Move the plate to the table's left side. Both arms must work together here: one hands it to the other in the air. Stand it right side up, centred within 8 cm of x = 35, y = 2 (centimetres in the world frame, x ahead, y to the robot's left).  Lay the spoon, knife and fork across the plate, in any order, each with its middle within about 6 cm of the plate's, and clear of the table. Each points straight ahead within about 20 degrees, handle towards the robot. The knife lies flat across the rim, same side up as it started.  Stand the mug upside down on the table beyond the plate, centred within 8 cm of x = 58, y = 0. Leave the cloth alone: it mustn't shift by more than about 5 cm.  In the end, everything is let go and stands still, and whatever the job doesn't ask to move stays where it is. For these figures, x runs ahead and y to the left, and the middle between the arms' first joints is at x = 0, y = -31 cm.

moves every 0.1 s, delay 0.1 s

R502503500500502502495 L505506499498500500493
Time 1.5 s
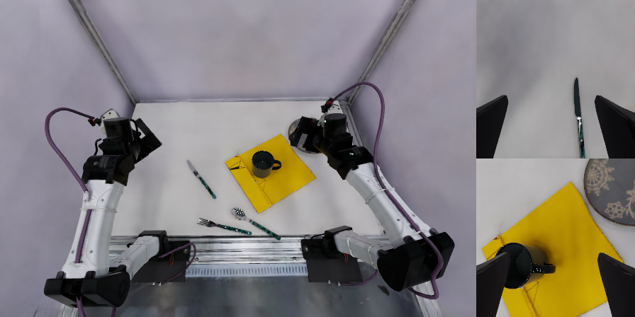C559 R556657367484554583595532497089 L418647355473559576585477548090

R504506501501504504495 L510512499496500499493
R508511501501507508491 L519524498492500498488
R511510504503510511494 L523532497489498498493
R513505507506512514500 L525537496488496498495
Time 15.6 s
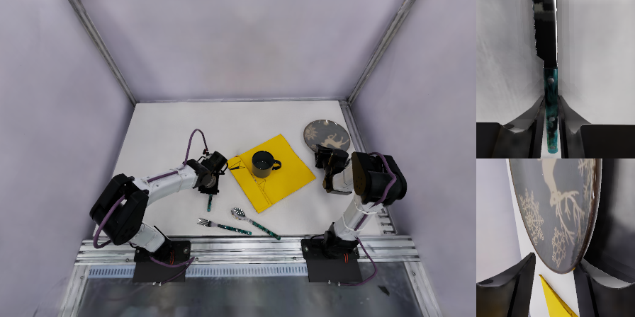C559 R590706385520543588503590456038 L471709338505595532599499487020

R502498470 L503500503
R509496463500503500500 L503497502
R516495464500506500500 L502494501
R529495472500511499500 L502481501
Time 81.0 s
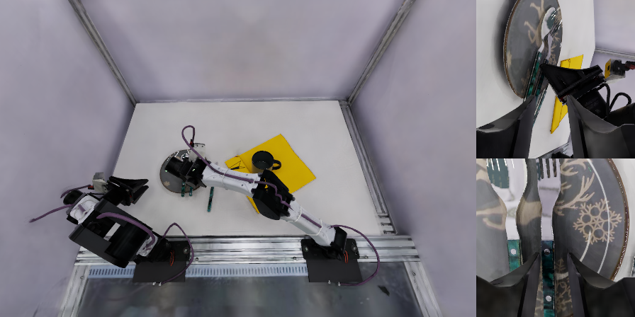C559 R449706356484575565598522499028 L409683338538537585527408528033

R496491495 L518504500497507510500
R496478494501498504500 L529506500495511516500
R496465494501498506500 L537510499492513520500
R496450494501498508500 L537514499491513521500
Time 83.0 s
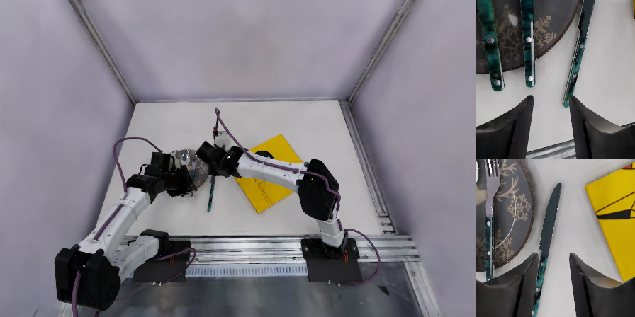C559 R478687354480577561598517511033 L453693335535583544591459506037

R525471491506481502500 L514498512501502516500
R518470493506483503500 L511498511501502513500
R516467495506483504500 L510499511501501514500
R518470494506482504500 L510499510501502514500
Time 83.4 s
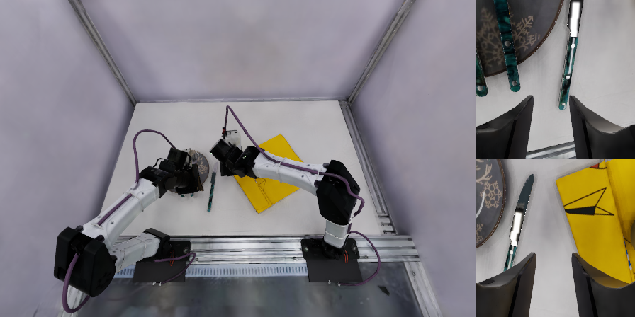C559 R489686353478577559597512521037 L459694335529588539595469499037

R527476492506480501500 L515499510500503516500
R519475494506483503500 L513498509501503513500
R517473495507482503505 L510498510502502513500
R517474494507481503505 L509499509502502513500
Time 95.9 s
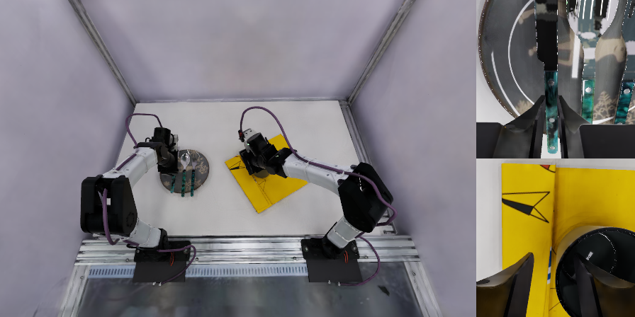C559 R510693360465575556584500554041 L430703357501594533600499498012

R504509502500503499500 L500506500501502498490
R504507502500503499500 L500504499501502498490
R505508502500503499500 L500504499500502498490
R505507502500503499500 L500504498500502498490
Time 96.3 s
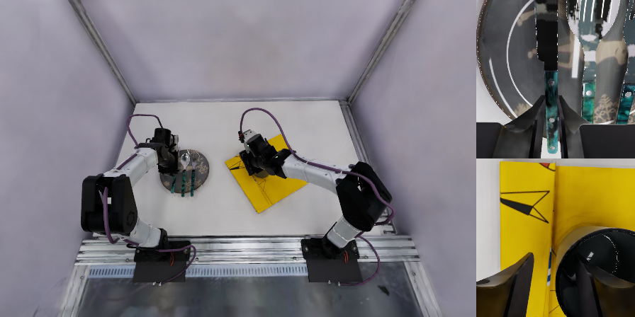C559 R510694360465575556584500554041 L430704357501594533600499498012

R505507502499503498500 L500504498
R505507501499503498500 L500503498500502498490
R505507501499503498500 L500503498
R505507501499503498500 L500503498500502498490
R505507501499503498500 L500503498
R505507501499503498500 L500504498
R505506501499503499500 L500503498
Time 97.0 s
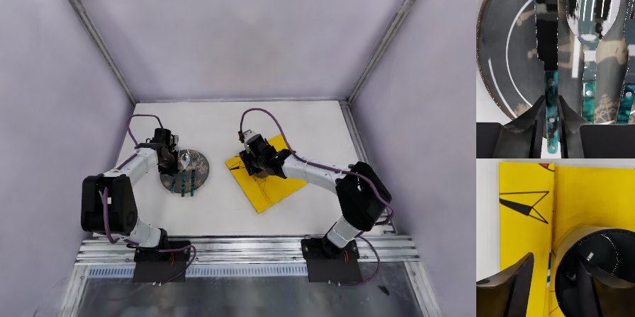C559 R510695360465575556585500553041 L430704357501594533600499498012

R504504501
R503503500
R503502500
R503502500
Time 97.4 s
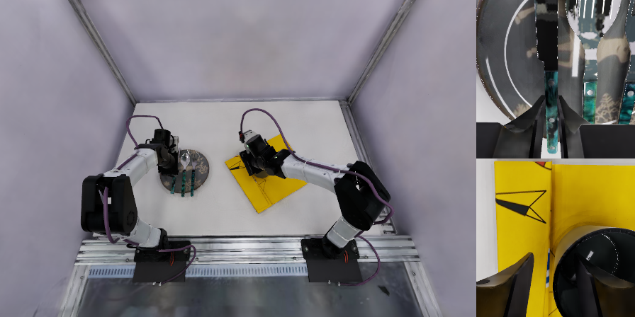C559 R510695360466576556586500552041 L430705357502594533600499497012

R503502500
R503502500
R503502500
R502502500
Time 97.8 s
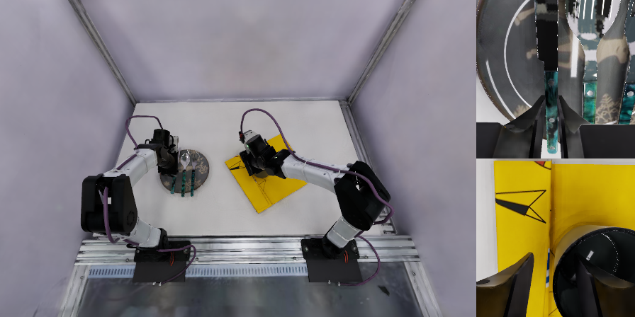C559 R511696360466576556586500551041 L430705357503594533600498497012

hold
hold
hold
R500500501500500500460 L500500499500500500517
R500500501500500500460 L500501500500500500517
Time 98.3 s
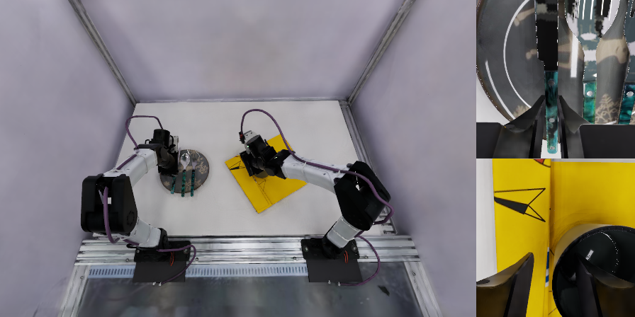C559 R511696360467576556586500551035 L430705357503594533600498497012

R500500500500500500473 L500501500500500500516
R500501499500499499492 L500502500
R500500499500499499492 L500498501
R500500500500499499492 L500495501
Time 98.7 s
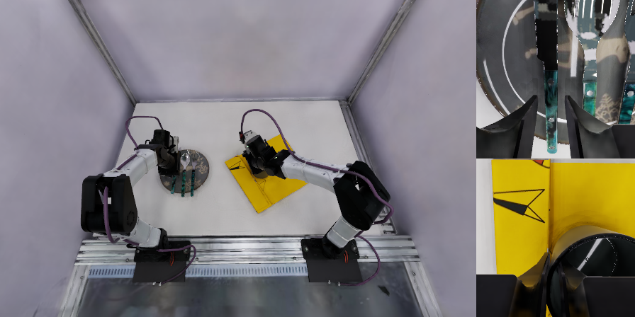C559 R511696360467576556586500551009 L430705357503594533600498497028

R501500500 L500481501
L500469501
R501492500 L500455502
R501483500 L500445505
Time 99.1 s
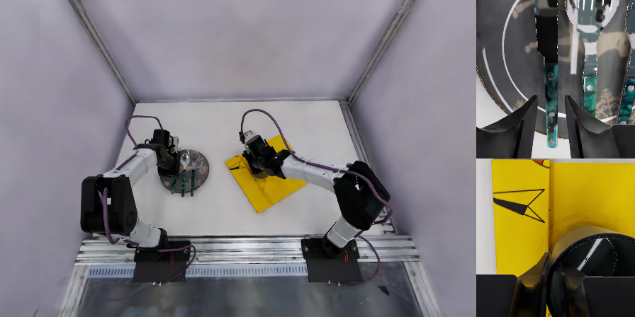C559 R511696360467576556586500551009 L430703356503595531600498497028

R500469500 L502454502502499499500
R500454500 L504468497501499497500
R498443502 L505480494500498496500
R492433509500501506492 L513483496504497492500
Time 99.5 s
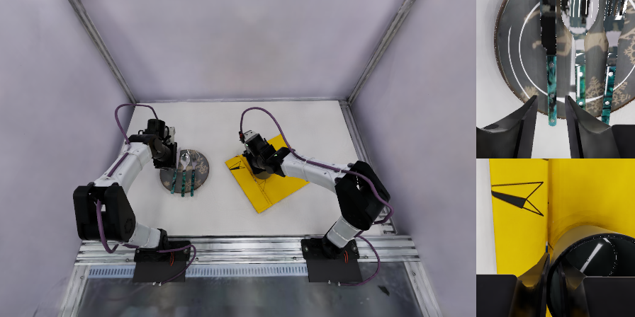C559 R512694359470579553586499551009 L431692358504594535600497496028

R488427515499502511492 L521479501510495487500
R482434520494504517492 L529476503515492482506
R481447524489505519492 L534478503517491479506
R480464525484505520492 L538480505518491478507
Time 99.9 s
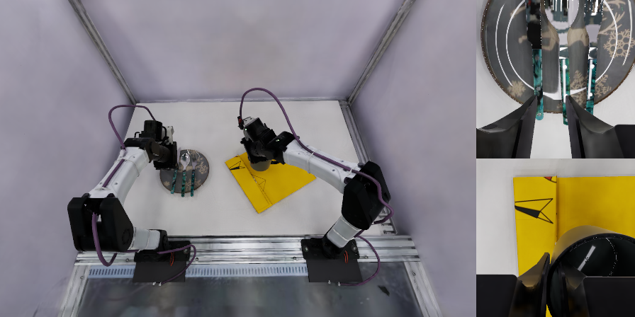C559 R508679363465578551587507548009 L435687356513590542599487499032

R478475522480505520492 L540481509519491477500
R475474518479504522492 L542480511520491476500
R473466518481504524492 L542477513520491475500
R471460519482504525492 L542474514521491475500
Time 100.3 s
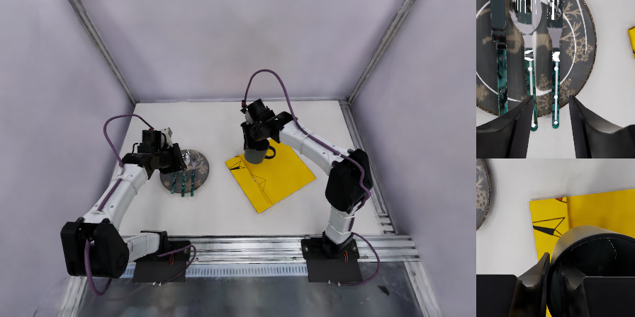C559 R504677373458582539589529536009 L444684355525579557595468504036

R471458519482505526492 L541472515522491474500
R471459518481505526492 L540472515522491475506
R473461516480504526492 L539471515521491475506
R475460512479504526492 L535470515520492477506
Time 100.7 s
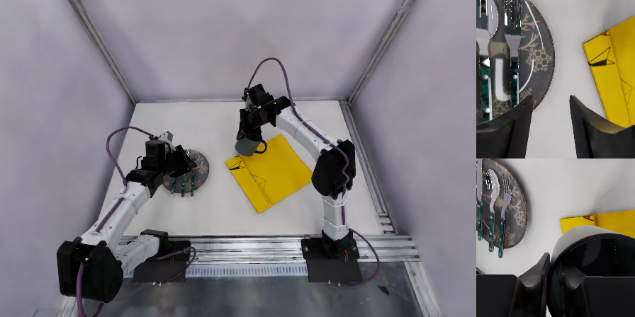C559 R498672382445578530584550522009 L454681355535562570585448503040

R477458510479504527492 L530469516519491479500
R480455505479504527492 L526470515519490480500
R482453502478504528492 L525470515519490480500
R484451499478504528492 L527469514520489478500
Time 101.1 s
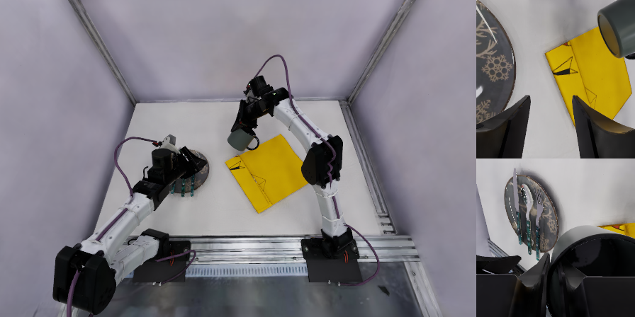C559 R493670388435573522575565506009 L462678356541547578576435499043

R486450498478504529492 L528465515521488477500
R488450497479503529492 L530462515523488475506
R488447498480503531492 L529459515524487473506
R488448500481503531492 L527460515524486472507
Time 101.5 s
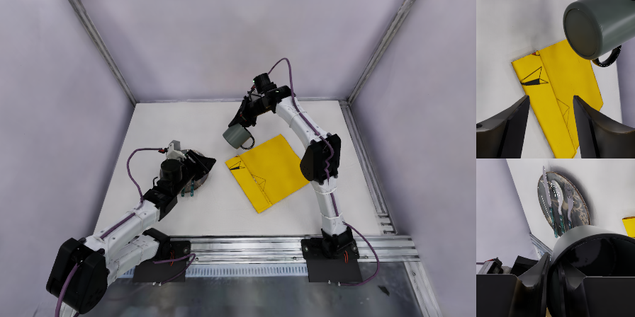C559 R491665391423562514560578482009 L473675356544526586563423492047

R489450499481503531492 L526458514524485471500
R490444498482503531492 L523454513524486471500
R491435498484503532492 L520451512524486471500
R493425497487502533492 L510453509521488475500
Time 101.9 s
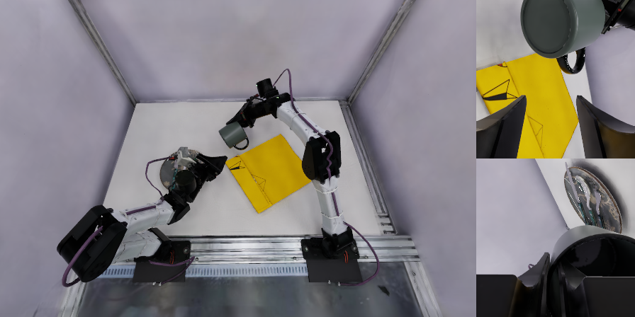C559 R488669394415551510542580456009 L483673357540507591550415484051

R495419494495499528492 L502458506516490480500
R498418492501497523492 L496464504512492485500
R500422489506494518492 L496472502508495489500
R502426489502496520492 L499482501505496491500
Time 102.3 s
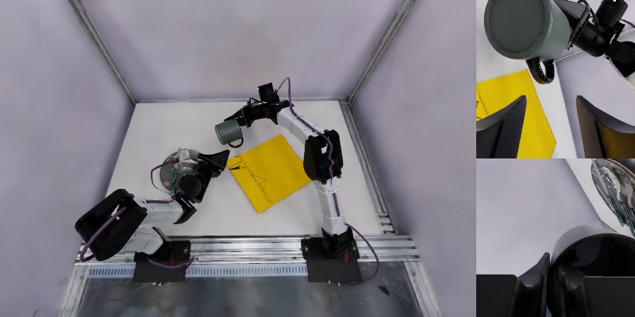C559 R486666396409539512526578443009 L485666359533489594540411476051

R502431488499496520492 L502489500503498493500
R502433489498497521492 L502491500502498494500
R503435489501496518492 L503493500501499495500
R504436488505495515492 L502494499501499496500
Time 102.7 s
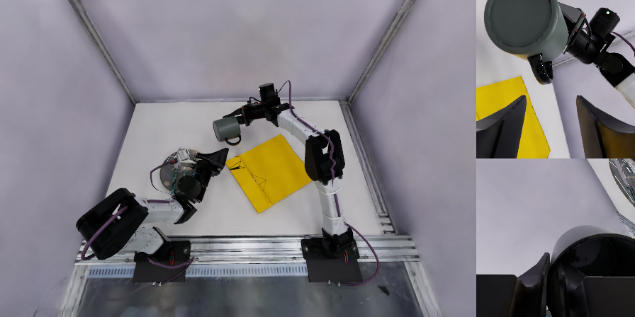C559 R485663397406532513517575437009 L484664360531486594537411474051

R505437486508494513492 L503494499501499496500
R506438485509493511492 L503494499501499496500
R506441484508493510492 L503494499501500496500
R506443485508493509492 L503494499501500496500
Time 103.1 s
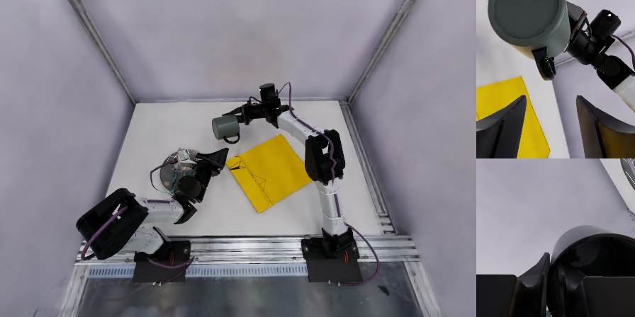C559 R485661398405529513514575435009 L484664359531486594537411474051

R506444485508493509492 L503494499501500496500
R506444485508493509492 L502494500501499496500
R506449486507494508492 L502494500501499496500
R506454487507494507492 L502494500501499496500
R506455488506495507492 L502494500501499496500
R506458488506495506492 L502494500501499496500
R506461489505495506492 L502494500501499496500
R506463489505496505492 L502494499501499496500
R506466490504496505492 L502494500501499496500
R506469491504496504492 L502494500501500496500
R506468491504496504492 L502495500501500497500
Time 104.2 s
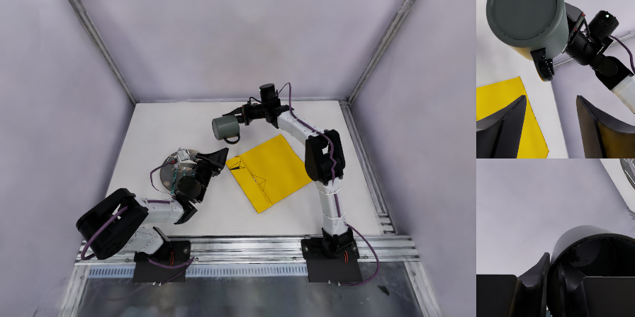C559 R485662397405529513514575435009 L484663359531485594537411474052

R506467491505496504492 L502496500501500497500
R506466492505496505492 L502496500
R505465492506497505492 L502496500
R505465492506497505492 L502497500
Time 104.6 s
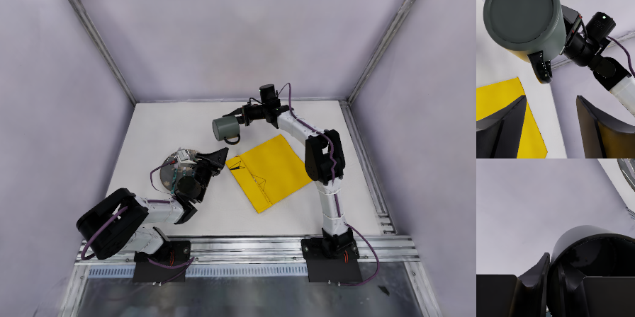C559 R485663397405530513514574434009 L484663359531485594536410474052

R505465492506497505492 L502497500
R505463492506496505492 L502497500
R505461492506496506492 L502497500
R505461492506496506492 L502497500
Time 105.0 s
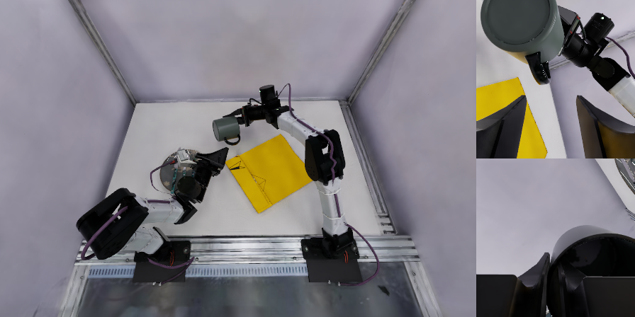C559 R485664397406530513515573433009 L484663359531485594536410474052

R505461492507496506492 L502497500
R505461492507496506492 L502498500
R505461492506496506492 L502498500
R505461492507496506492 L501497501
R505461492507496506492 L501497501
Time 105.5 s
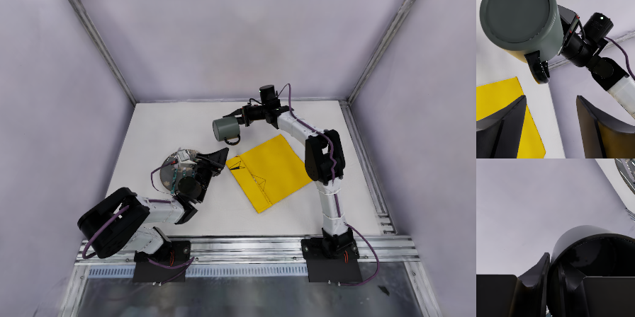C559 R485664397406531513515573433009 L485663359530484594535410474052

R505461492506496506492 L501497501
R505461492506496506492 L501497501
R505461492506496506492 L501497501
R505461492507496506492 L501497501
R505461492506496506492 L501497501
R504461492506496506492 L501497501
R504462492506496506492 L501497501
R503462491506496506492 L501497501
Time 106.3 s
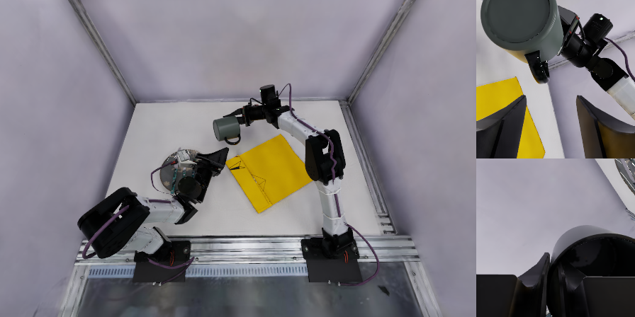C559 R486664398406531513514573433009 L485663359530484594535410474052

R503461491506496506492 L501497500
R503461491506496506492 L501498501
R503462491506496506492 L501498501
R503461491506496506492 L501497501
R500500500500500500492 L500500500
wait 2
R500497498
R500495497
R500495497
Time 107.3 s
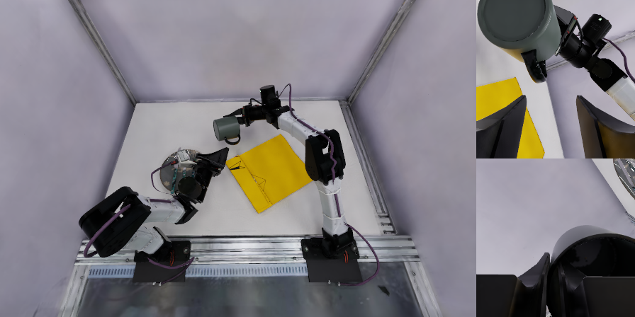C559 R486664398406532515514573433009 L485663359530484594534410473052

R500495497
R500495497
R500495497
R501487495501497503492
R501480493503496504492
R502467489504494506492
R504455486506492508492
R504454486507492508492
R504454487507493508492
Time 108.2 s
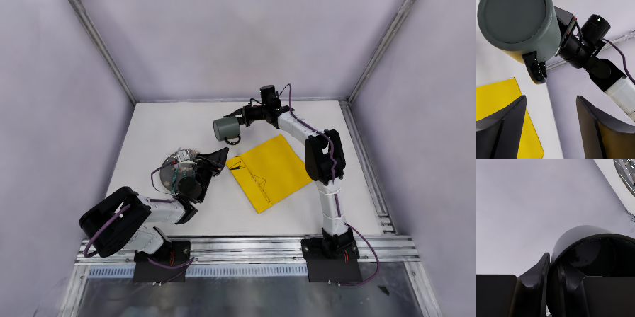C559 R486664398406531513514573433009 L485662359530484594534410473052

R504455489507494507492
R503456490507495507492
R503457491507496506492
R503457491508496506492
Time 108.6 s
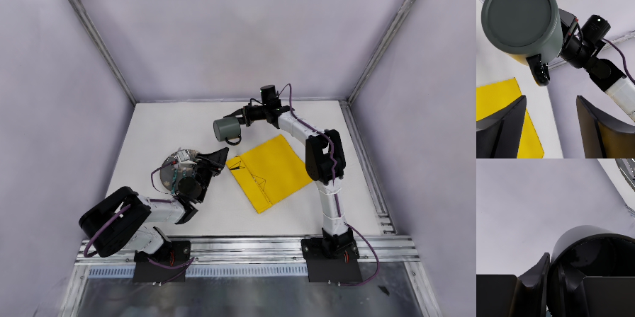C559 R486663397405530511515573433009 L485662359530484594534410473052

R503457492508496506492
R503458492508496506492
R503458492507496506492
R503458492507496506492
R503458492507496506492
R503458492507496506492
R503458492507496506492
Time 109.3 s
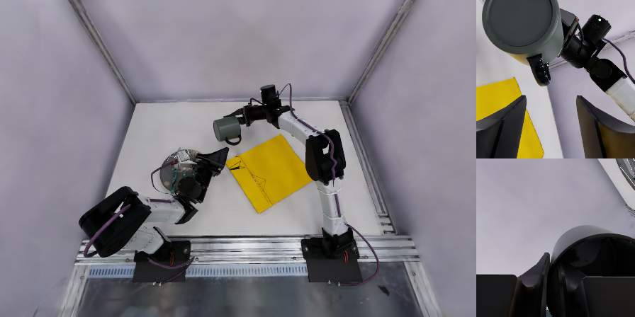C559 R486663397405529511515573433009 L485662359530484594534410473052

R503461492507497506492
R502468494506497504492
R501483497503498503492
R499497501
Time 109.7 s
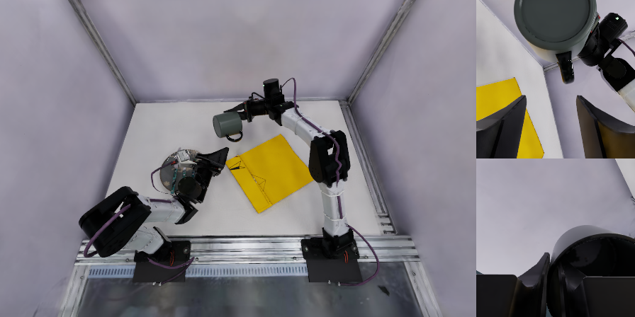C559 R487652394403524510513578439009 L485662359530484594534410473052

R499508503
R499510504
R499510504
R499510504
R499510504
R499510504
R499510504
R499510504
R499509504
R499509504
